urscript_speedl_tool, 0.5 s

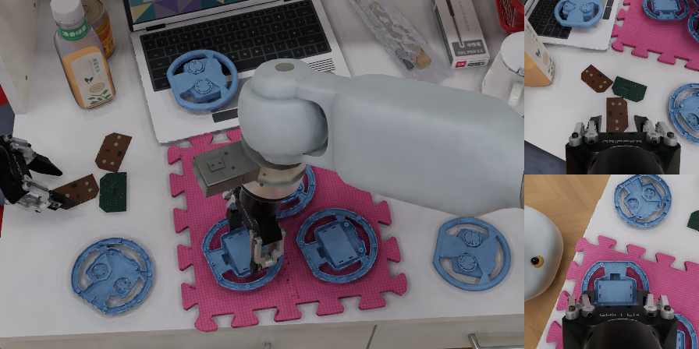R -24 967 427, -17 98 -7, -42 -1 91, 63. L -271 978 526, 46 86 22, 44 0 -90, 51. Camera 1007, 0 87 49, 100 0 0

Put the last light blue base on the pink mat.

speedl(in_tool([-0.003, -0.001, 0.020, 0.01, -0.01, 0.00]), a=5) # right
rq_move(66) # right
speedl(in_tool([0.001, 0.001, 0.035, 0.00, 0.00, 0.00]), a=5) # left
rq_move(130) # left
